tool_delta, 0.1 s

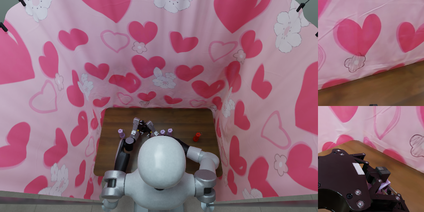R -130 1285 581, -67 28 69, 72 0 69, 37. L -126 1232 584, 29 40 87, 95 1 -32, 0. Camera 1364, 0 86 51, 100 0 0

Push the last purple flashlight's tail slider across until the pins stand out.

R500500500500500500489 L502506495498497499500
